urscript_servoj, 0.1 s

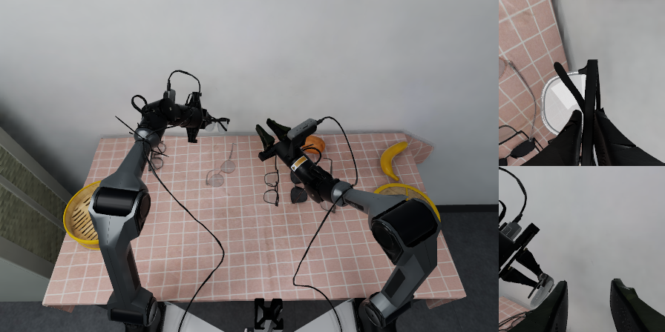R joints 29 101 -53 -11 -53 9, 435 -25 292, 79 60 14, 60 -80 -3, 31. L joints -7 114 -104 -27 46 -70, 524 149 229, 57 -39 -72, 74 -14 65, 10. Camera -121 19 923, 56 0 -83, -1 -100 -1
servoj([0.5021, 1.7687, -0.9289, -0.1839, -0.9302, 0.1534]) # right
rq_move(175) # right
servoj([-0.1191, 1.9820, -1.8193, -0.4658, 0.8102, -1.2274]) # left
rq_move(230) # left

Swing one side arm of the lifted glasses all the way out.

servoj([0.5019, 1.7821, -0.9396, -0.1879, -0.9191, 0.1565]) # right
rq_move(173) # right
servoj([-0.1358, 1.9113, -1.7393, -0.6892, 0.7351, -1.4846]) # left
rq_move(243) # left
